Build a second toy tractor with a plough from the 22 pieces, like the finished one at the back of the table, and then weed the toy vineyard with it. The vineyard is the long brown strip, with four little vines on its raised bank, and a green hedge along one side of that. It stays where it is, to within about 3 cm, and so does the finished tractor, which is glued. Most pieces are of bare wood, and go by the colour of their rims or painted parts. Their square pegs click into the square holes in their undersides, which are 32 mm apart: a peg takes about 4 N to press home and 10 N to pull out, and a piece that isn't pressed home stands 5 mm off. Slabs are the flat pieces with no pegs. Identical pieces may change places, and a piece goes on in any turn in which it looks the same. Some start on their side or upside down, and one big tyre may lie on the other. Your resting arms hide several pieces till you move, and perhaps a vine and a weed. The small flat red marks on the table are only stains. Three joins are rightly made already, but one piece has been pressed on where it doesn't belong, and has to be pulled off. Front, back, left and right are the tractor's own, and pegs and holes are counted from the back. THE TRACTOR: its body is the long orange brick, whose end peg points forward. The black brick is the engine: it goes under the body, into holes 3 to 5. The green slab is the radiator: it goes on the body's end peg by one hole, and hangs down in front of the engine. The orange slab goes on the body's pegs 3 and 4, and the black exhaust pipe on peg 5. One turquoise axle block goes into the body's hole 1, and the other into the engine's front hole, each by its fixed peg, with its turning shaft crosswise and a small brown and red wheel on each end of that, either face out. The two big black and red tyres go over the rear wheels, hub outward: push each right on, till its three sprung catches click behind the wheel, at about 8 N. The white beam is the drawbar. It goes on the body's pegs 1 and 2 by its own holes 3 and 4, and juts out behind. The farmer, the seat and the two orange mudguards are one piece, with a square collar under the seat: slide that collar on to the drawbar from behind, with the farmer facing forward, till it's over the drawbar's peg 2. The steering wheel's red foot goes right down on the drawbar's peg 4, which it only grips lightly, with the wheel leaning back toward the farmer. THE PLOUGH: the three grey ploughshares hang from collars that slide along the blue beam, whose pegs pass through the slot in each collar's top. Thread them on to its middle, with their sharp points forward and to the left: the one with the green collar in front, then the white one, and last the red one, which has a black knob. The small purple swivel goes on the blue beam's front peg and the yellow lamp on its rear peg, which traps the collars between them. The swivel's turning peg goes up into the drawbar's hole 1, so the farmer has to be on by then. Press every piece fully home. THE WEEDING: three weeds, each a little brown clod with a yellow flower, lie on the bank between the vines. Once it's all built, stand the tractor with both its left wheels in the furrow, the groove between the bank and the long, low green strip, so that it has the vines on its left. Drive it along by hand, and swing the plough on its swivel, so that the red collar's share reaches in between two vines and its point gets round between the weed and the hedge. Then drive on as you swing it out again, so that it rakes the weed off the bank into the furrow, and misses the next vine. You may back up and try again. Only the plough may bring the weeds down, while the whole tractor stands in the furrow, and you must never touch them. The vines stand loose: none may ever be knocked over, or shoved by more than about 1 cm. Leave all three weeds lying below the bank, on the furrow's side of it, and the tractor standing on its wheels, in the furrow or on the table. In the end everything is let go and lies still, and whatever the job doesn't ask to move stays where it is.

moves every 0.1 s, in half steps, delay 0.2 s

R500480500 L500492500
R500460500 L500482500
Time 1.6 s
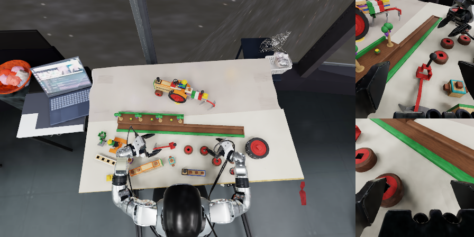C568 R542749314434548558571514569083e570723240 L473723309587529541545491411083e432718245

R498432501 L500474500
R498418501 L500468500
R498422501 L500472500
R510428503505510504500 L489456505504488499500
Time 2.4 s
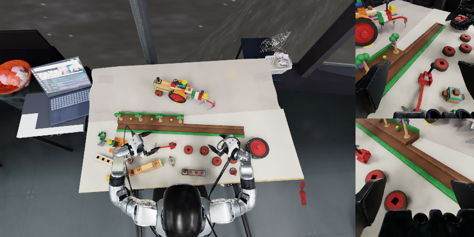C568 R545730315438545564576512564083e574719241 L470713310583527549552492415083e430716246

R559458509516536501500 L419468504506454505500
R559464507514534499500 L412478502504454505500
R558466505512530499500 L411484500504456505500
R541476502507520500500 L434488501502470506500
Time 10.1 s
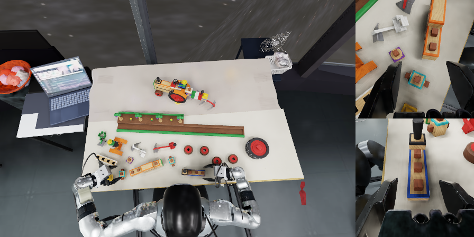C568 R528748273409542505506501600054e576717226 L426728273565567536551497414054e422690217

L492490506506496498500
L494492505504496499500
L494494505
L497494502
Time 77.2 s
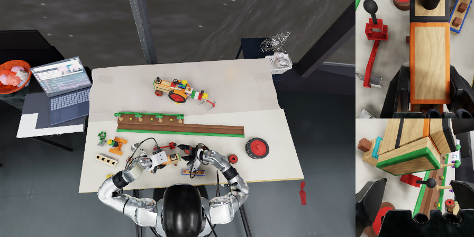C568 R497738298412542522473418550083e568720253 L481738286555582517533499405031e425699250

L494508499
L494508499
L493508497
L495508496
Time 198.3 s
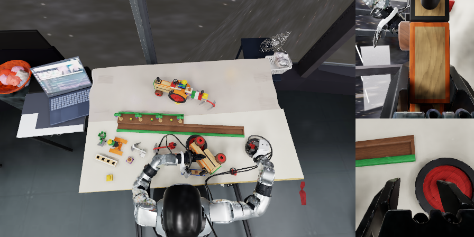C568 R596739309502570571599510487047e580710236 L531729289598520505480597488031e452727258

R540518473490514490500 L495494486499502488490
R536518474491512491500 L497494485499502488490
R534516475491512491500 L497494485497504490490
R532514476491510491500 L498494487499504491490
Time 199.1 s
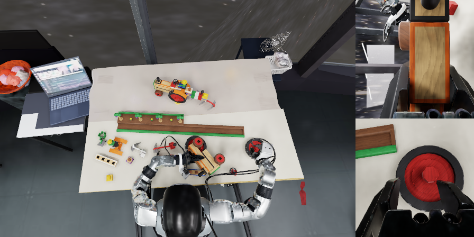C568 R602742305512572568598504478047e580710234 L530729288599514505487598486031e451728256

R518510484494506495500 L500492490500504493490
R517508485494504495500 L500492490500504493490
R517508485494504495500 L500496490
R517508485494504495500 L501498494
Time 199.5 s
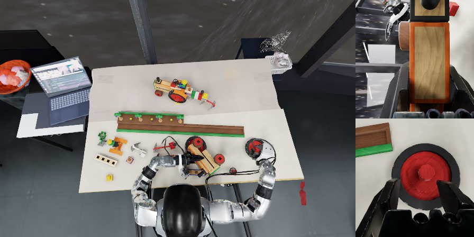C568 R604743304514573567597503477047e580711234 L530728287599512504489598486031e451728255

R515506489495504496500
R510504493
R505502496
hold
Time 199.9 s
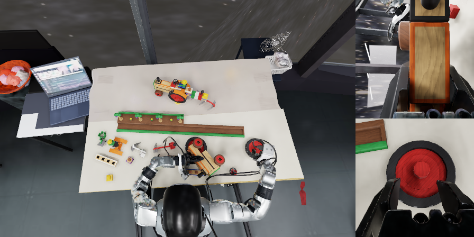C568 R605743303516574566597501475047e580710233 L529728287599511504490598485031e451728255

hold
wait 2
R503512508
R505518516
R504520522
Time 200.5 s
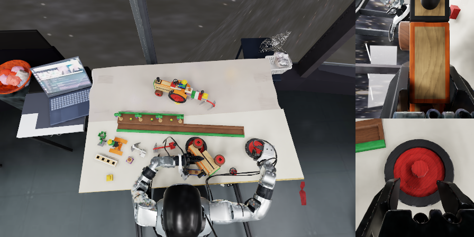C568 R606744302517574565597500475047e580710234 L530728286599510503490598486031e451728255

R502518520
R501514512
R499510513
R498508514
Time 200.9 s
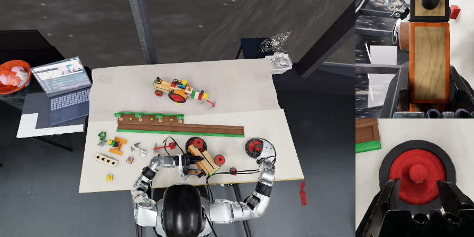C568 R607747305518574564597499474047e580711236 L530728286599510503490598486031e451728255

R499512516
R499512516
R499510516
R497506510501500502464
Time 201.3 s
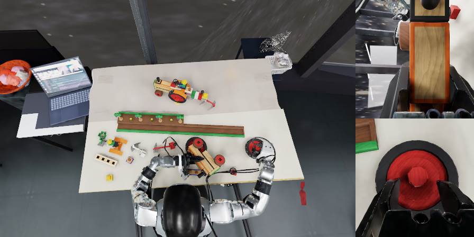C568 R608749306518575564597499474047e580711238 L530728286599510503490598486031e451728255

R495504506501500502464
R495500506501500502478
R495498506501500502487
R495500506501498502487
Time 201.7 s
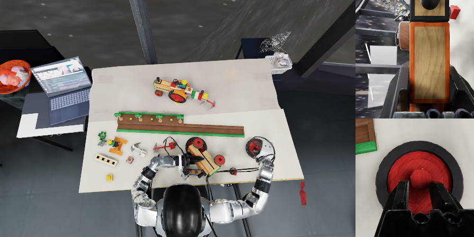C568 R608750307518575564597500474025e579711239 L530728286599510503490598485031e451728255

R495498506501498502487
R496500505
R497500502
hold
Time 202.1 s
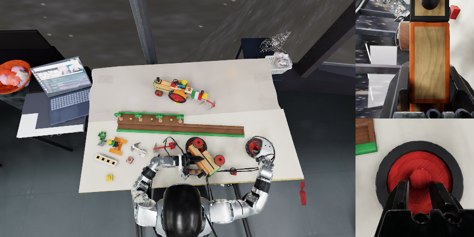C568 R608750308518575564596500474025e579711239 L530728286599510503490598485031e451728255

hold
L500516500
L501528502
L501540502501498504490
L500538503
L498524501
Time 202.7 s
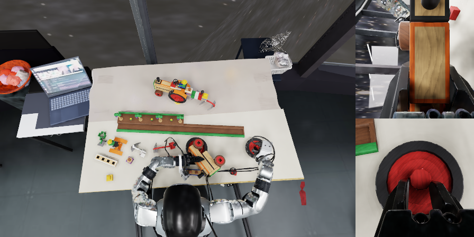C568 R608750308517575564597500474025e579711239 L530730286600509503492599486031e451728255

L500520503
L498520501
L498522501
L498522501
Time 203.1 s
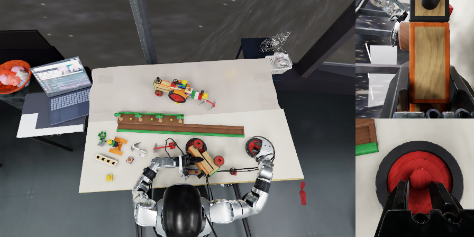C568 R608750308517575564597500474025e579711239 L530734286599510504491599486031e452729254

L498524501
L498518501
L498512501
L500506500
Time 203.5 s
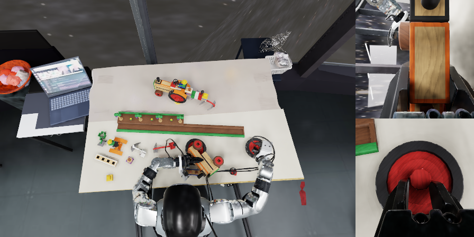C568 R607750308517575564597500474025e579711239 L530737286599510504490599486031e452729254

L500506500
L498506501
L498504501
L498504501
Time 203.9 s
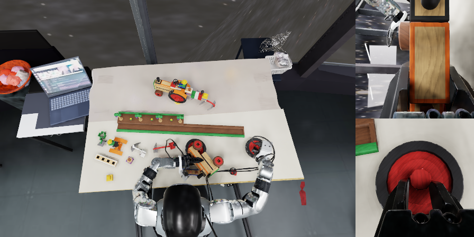C568 R607750308517575564597500474025e579711239 L530737286599510504490599486031e452729254

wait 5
L500504500
L500508500
L500508500
L500508500
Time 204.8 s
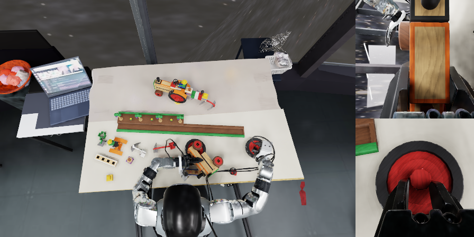C568 R607750308517575564597500474025e579711239 L529738286599511504489598486031e452729254

L500508500
L500508500
L502504499
hold
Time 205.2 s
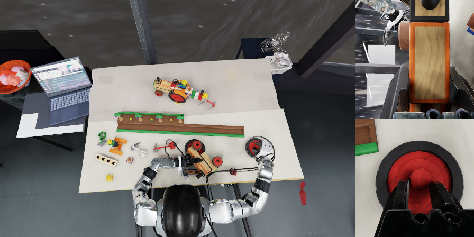C568 R607750308517575564597500474025e579711239 L529740286599512504489598486031e452729254

hold
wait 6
R500480500
R500462500
R484436509500492500490
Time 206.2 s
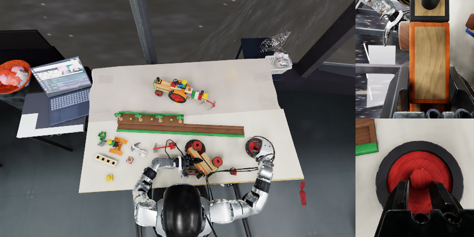C568 R607750308517575564597500474025e580711239 L529741286599511504490598486031e453729254

R471418518503484500490
R441416528501472502490
R422424532501464504490
R415438529501462504490
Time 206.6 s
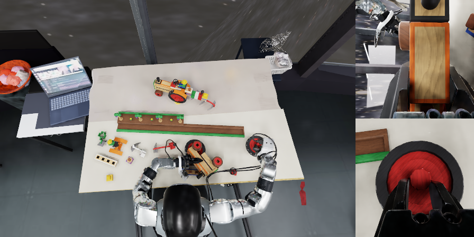C568 R604740310513575565598500480025e581707241 L529741286599511504490598486031e453729254

R422454522499464506490
R435466515499470506490
R436468517501472504490
R430468516501470504490
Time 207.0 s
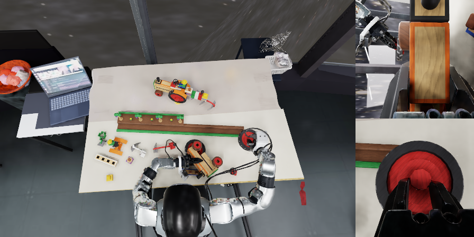C568 R590729315496574567600503502025e583701244 L529741286599511504490598486031e453729254

R438470513501472504490
R438474510501472504490
R431474511501470504490
R438476510502474503490e499476513
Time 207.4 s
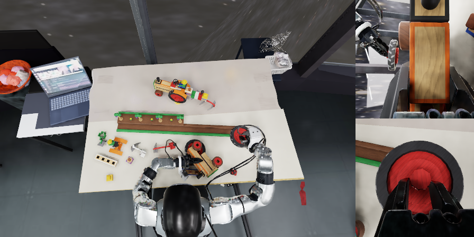C568 R578724318482573565598506520025e582697248 L529741286599511504490598486031e453729254

R437480509501472504490e499476513
R429480507502468506490
R439482507503472508490
R441484503504472505490
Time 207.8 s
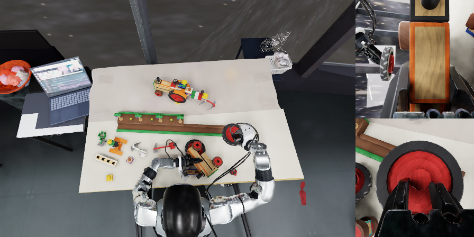C568 R566720320469572562592509537025e582694251 L529741286599511504490598486031e453729254

R431484503504470505490
R441484503502474503490
R440490499501472502490
R435492495501470502490
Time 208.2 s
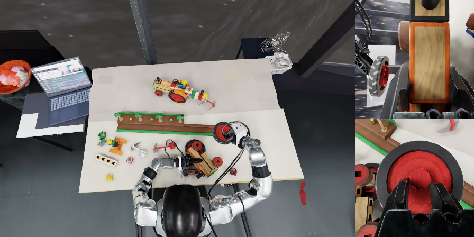C568 R554717320455570555583511554025e581693254 L529741286599511504490598486031e453729254

R446492497502474503490
R445498493501472502490
R437500489502468499490
R447496492502474499490
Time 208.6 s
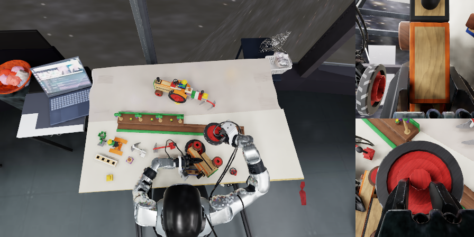C568 R543716319444569546572513568025e579692258 L529741286599511504490598486031e453729254

R449504485499474498490
R448508479498472497490
R453504482499474498490
R464506481499478496490
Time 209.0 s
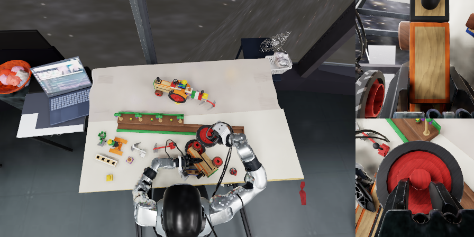C568 R532717316438570534559514579025e577693261 L529741286599511504490598486031e453729254

R470510482499482496490
R469510481498482497490
R474506484499484498490
R481500491502488499490
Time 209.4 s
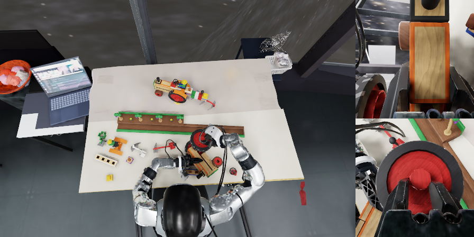C568 R525720311435572523548515587025e575693264 L529741286599511504490598486031e453729254

R489504498502494499490
R491506501
R495508504
R497510502
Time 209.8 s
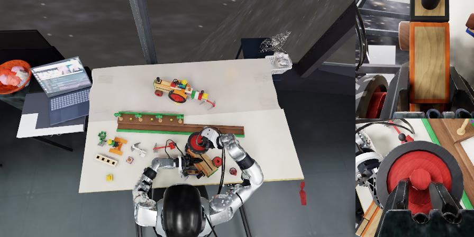C568 R522722308434573517542516589025e575694265 L529741286599511504490598486031e453729254

R497508502
R495506504504498502490
R496500505
R497496507
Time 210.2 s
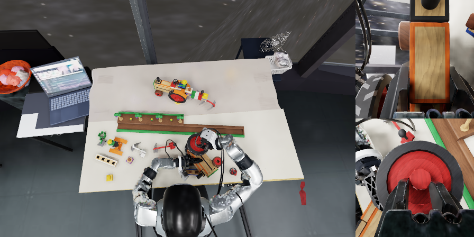C568 R522725307435574517542516589025e575695264 L529741286599511504490598486031e453729254

R499498506
R500496507
R499496506
R502496506
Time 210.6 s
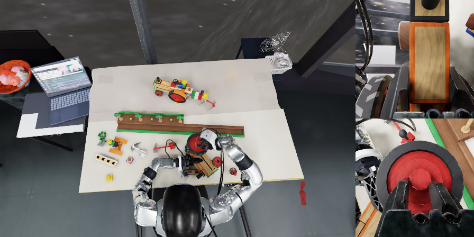C568 R521725307434573517541516590025e575696264 L529741286599511504490598486031e453729254

R502496506
R501496504
R501496504
R500496503
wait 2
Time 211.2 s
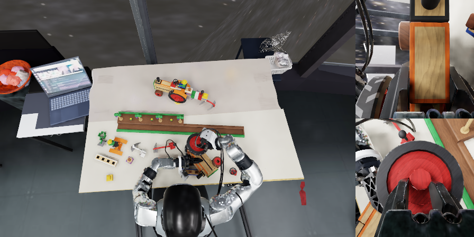C568 R521725308434573517541515590025e575696264 L529741286599511504490598486031e453729254

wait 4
R502502499503502500490
R502504499505502504490
R500508497
R496506495
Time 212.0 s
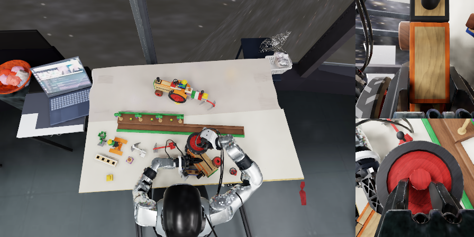C568 R522725309434573519542514590025e575696264 L529741286599511504490598486031e453729254

R498508494
R500514490497498500490
R500516490494498499490
R502516489493500497490
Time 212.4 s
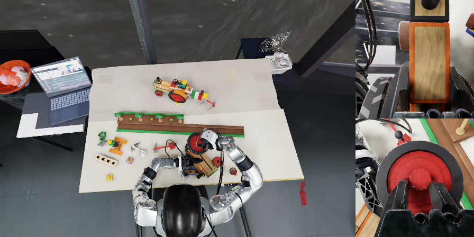C568 R522726308434572521542513590025e575697263 L529741286599511504490598486031e453729254

R503520488495500496490
R505522486496502495490
R505522486493500493490
R505522486484500492490
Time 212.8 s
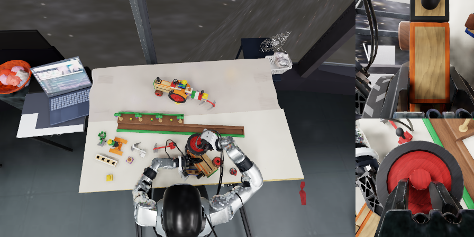C568 R522727308434572520542514590025e575697262 L529741286599512504489598486031e453729254

R506522488484502499490
R506522488487502507490
R503516490495500504490 L500498503
R501510494500500497490 L501498504
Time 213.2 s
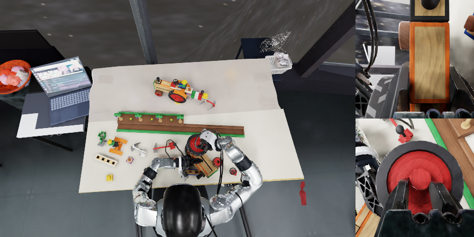C568 R522728307434573518542516589025e575697263 L529741286599512503489598486031e453729254

R500508497502500496490 L501498504
R499506498502498499490
R499506496
R499506496
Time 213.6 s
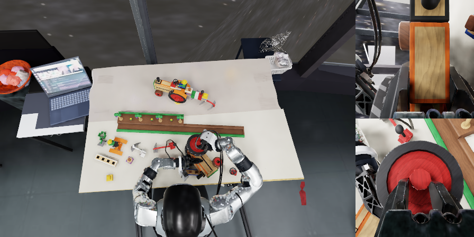C568 R522729308434572519542515589025e575698262 L529741286599511504490598486031e453729254

R501508494
R501508494
R501508494
R501508494
R501508494
R501506494
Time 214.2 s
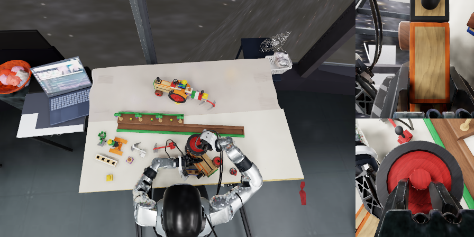C568 R522729308433572520542514590025e575698262 L529740286599511504490598486031e453729254

R501506494
R501504494
R499504496
hold
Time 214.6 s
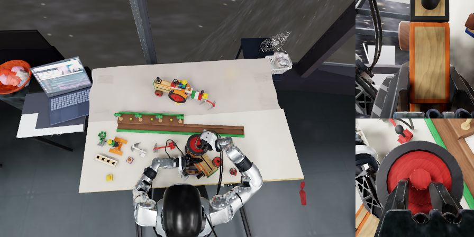C568 R522729308433572519542514590025e575699262 L529741286599511504489598486031e453729254

hold
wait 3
R500508500501500502490
R499516498 L498498501
R503526493497502500490
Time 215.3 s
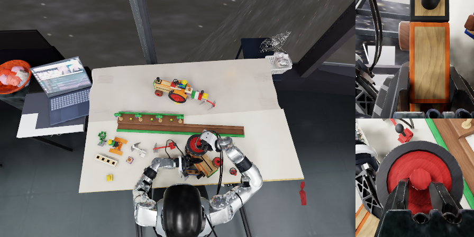C568 R522730307434572519542515590025e575699262 L529741286599511503489598486031e453729254

R506528488492504496490
R511534482485504493490
R514544475480506492490
R517548475483506490490
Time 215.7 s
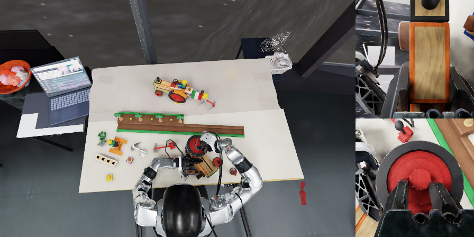C568 R521732307433572520542515590025e576700261 L529741286599512503489598486031e453729254

R517550473483506487490
R517548473478506486490
R517548473471506487490
R517550473471506494490
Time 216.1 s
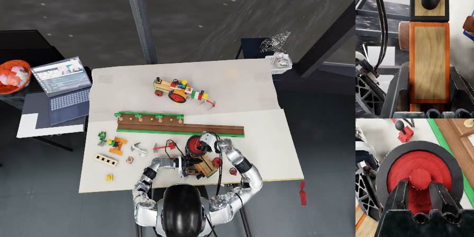C568 R521732307433572520542514590025e576700261 L529741286599512503489598486031e452729254

R517548473476506500490
R512534479486504501490
R509524486490504497490
R506518491494502495490
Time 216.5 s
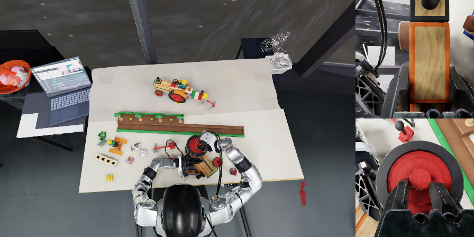C568 R521732307432571519541516590025e575700261 L529741286599512503489598486031e452729254

R505512494496502495490
R504510495496502495490
R502506496498502497490 L498500501
R502502499499502498490 L498502501
